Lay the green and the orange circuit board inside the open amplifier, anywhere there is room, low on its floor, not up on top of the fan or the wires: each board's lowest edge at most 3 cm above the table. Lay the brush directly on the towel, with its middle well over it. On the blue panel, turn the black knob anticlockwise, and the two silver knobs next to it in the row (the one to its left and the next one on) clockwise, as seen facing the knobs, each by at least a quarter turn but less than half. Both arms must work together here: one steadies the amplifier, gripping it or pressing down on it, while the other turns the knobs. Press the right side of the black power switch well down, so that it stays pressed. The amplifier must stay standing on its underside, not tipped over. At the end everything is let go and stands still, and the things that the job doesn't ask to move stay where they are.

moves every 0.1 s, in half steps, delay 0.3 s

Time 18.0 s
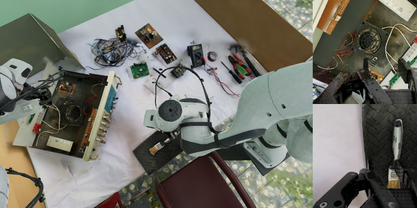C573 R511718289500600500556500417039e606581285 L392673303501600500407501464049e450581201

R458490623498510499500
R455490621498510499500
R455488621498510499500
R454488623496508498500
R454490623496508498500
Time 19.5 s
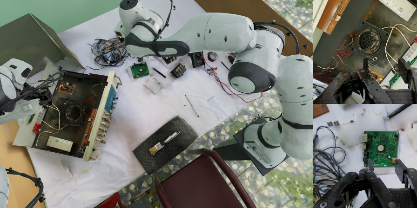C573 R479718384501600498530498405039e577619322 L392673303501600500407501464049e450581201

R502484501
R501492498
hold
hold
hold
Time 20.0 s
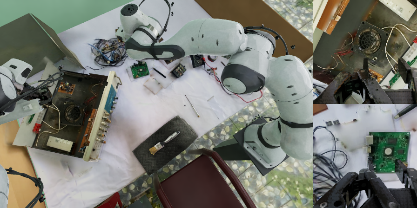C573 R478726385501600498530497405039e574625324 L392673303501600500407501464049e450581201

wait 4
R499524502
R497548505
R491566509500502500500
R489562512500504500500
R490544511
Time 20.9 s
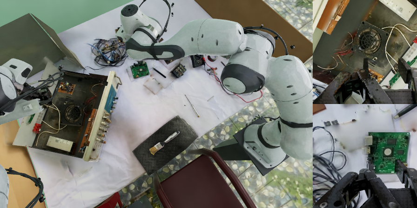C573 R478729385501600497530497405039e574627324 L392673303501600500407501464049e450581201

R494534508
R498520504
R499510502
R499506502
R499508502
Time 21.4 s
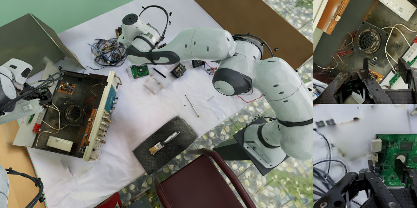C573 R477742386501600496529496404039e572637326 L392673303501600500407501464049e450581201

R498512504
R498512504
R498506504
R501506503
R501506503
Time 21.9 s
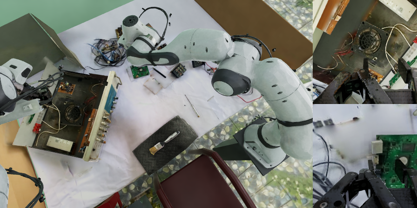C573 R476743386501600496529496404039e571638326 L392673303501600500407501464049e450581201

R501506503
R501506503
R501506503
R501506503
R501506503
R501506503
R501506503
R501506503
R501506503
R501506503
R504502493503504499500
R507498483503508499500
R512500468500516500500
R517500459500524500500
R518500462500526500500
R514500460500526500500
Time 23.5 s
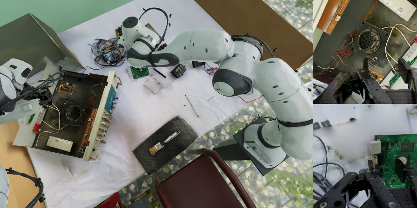C573 R477743385501600497524497403040e571636325 L392673303501600500407501464049e450581201

R510500460500526500500
R510500460500526500500
R509500457500526500500
R506500458500526500500
R505500460500526500500
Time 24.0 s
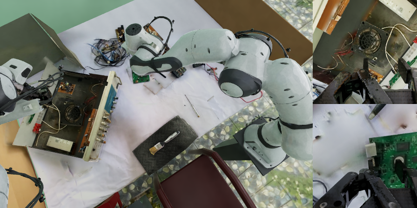C573 R480743375500600497501497400040e572626321 L392673303501600500407501464049e450581201

R502500458500526500500
R499500459500520500500
R496500460500514500500
R494500461500508500500
R493500462
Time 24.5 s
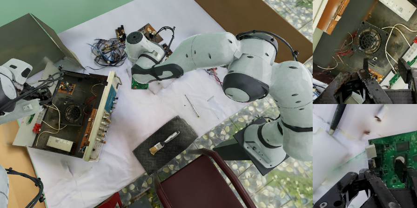C573 R481743365500600497478497403040e572620316 L392673303501600500407501464049e450581201

R491500461
R493500462
R493500462
R492500460
R495500475
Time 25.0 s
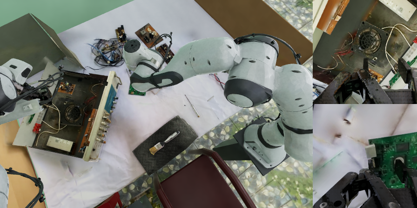C573 R478743356500600497473497404040e571618311 L392673303501600500407501464049e450581201

R496500478
R497500480
R496500473500498500500
R499500481
R499500488
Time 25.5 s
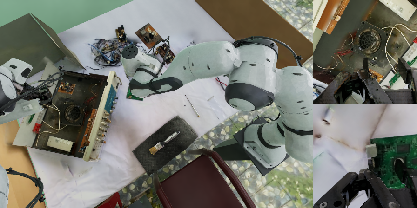C573 R476743349500600497473497404040e571617309 L392673303501600500407501464050e450581201

R499500488
R498500483
R497500480
R498500483
R499500488
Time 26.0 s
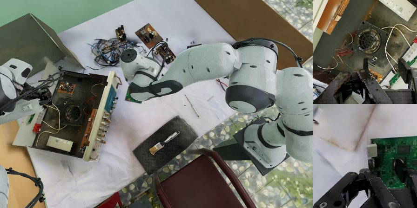C573 R475743346500600497474497403040e570616307 L392673303501600500407501464050e450581201

R501500494
R502500496
R502500496
R502500496
R502500496
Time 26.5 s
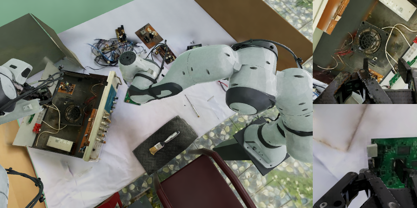C573 R475743343500600497474497403040e570616306 L392673303501600500407501464050e450581201

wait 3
R500500496
R499500493
R494500477
R490500463500498500500
R487500455
R487500460
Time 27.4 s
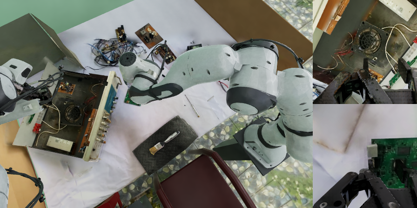C573 R475743342500600497474497403040e570616306 L392673303501600500407501464050e450581201

R489500465500498500500
R488500462
R489500460
R490500459
R490500459502498501500
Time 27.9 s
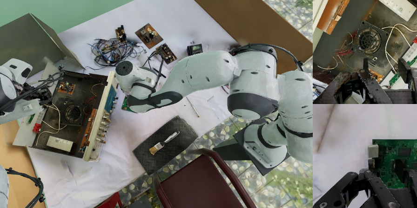C573 R472743331500600497476497403040e569615302 L392673303501600500407501464050e450581201

R489500460
R489500460
R491502461
R489502460
R489502460500498500500
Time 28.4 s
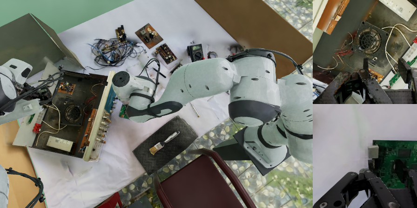C573 R469743320499600497477497403040e568615298 L392673303501600500407501464050e450581201

R489502460
R489502460
R489502460
R488502458
R489502460
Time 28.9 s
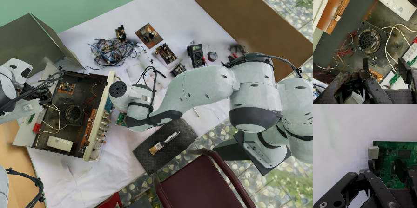C573 R467743310499600497478497403040e567615294 L392673303501600500407501464050e450581201

R488502462
R500500500
R500500500
R507500526
R506500523
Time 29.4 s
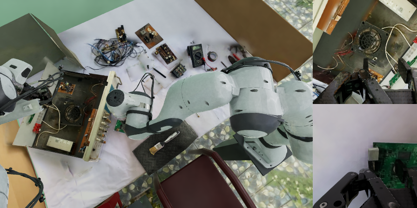C573 R465743301499600497478497403040e566615291 L392673303501600500407501464050e450581201

R502500513
R501500507
R496500500
R492502498
R490502481
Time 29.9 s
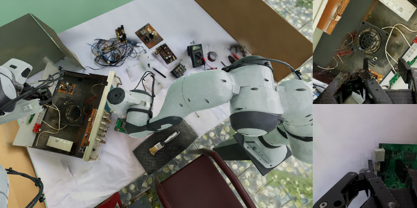C573 R466743304500600497478497403040e567615292 L392673303501600500407501464050e450581201

R486502466
R487500455
R487502460
R489500465
R489502465
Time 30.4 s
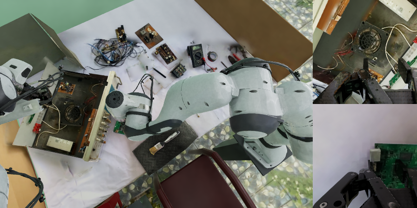C573 R464743300499600497478497403040e566615290 L392673303501600500407501464050e450581201

R489502460
R487500460
R487502460
R489502460
R488502462
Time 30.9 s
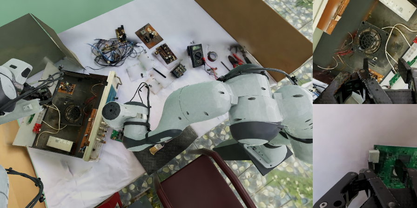C573 R462743290499600497478497403040e565616287 L392673303501600500407501464050e450581201

R488502462
R486502461500498500500
R487502460
R486502461500490500500
R486502461501482498500
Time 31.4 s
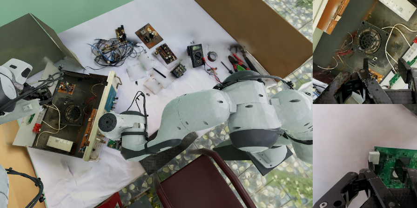C573 R460743279499600497478497402040e564618282 L392673303501600500407501464050e450581201

R486502461500480500500
R487502460500482500500
R490502459500484500500
R492502460499484497500
R493502478498490499500
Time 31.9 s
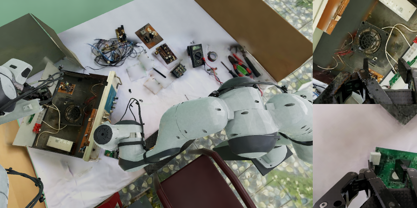C573 R457743268499600497490497401040e562620279 L392673303501600500407501464050e450581201

R494502481500494500500
R497502480500492500500
R497502471500490500500
R497502485
R496502491
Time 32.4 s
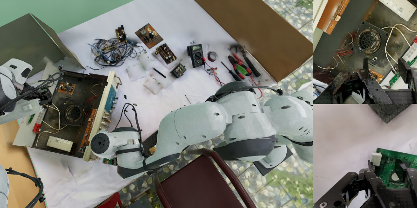C573 R456743261500600497501497400040e561622277 L392673303501600500407501464050e450581201

R497502489500496500500
R498502483
R498502483500494500500
R498502486
R498502487500496500500
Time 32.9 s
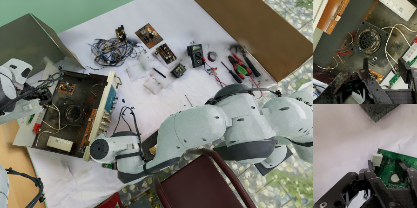C573 R456743257500600497505497400040e561623276 L392673303501600500407501464050e450581201

R499502493
hold
hold
hold
hold
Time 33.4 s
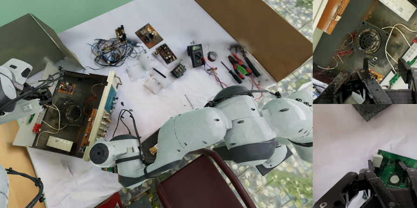C573 R456743254500600497508497400040e561623274 L392673303501600500407501464050e450581201

hold
R493498505500506500500
R488496510500512500500
R481496510500522500500
R475496505501530498500
R470496500501532498500
R470496500500530500500
R482500500500518500500
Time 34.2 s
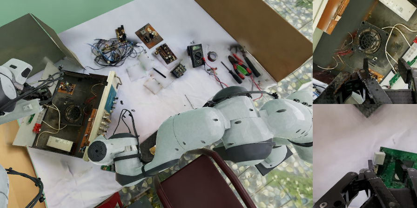C573 R453743255500600497496497400040e560625274 L392673303501600500407501464050e450581201

R492502498500508500500
R492502480500492500500
R487502464500482500500
R488502458500478500500
R491502461500478500500
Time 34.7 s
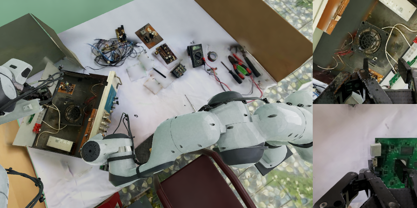C573 R448743255500600497480497402040e558631273 L392673303501600500407501464050e450581201

R493502465500476500500
R493502465500476500500
R494502463500480500500
R497502471500484500500
R498502478500486500500
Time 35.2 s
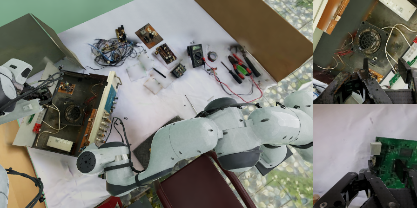C573 R446743247500600497499497400040e557635270 L392673303501600500407501464050e450581201

R498502486500492500500
R500502487500494500500
R501502485500492500500
R500502482500490500500
R500502482501492498500
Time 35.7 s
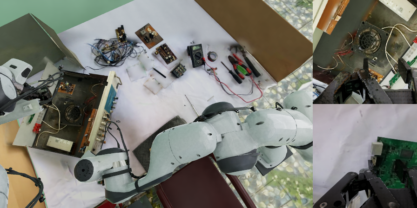C573 R445743241500600497513497401040e556639267 L392673303501600500407501464050e450581201

R500502482501492498500
R500502487
R501502494
hold
hold
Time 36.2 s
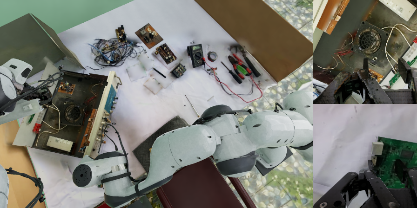C573 R445743237501600497520497402040e556641266 L392673303501600500407501464050e450581201

R493498501497504510500
R485494503496510521500
R480494503496514529500
R480494503498516533500
R476494499498516535500
R476494499498516535500
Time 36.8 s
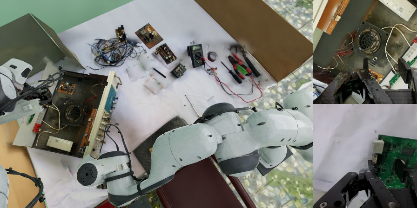C573 R442743237491600495516497401040e557637267 L392673303501600500407501464050e450581201

R485496499499512524500
R495498497500506513500
R500498482501498503500
R502498467500494500500
R502498458500492500500
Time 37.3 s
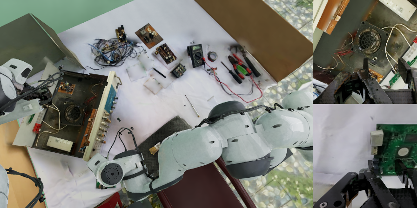C573 R436742236465594496505497400040e560630265 L392673303501600500407501464050e450581201

R500498462500490500500
R500498466500490500500
R501498464500490500500
R500498478
R499498481500496500500
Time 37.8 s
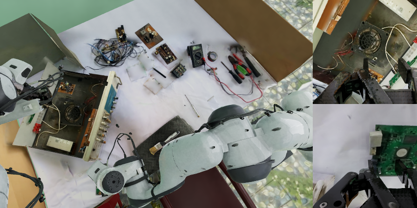C573 R436742228465593493511497401040e560631263 L392673303501600500407501464050e450581201

R499500481500496500500
R500498475500494500500
R501498485
R500500491
R499498488500496500500
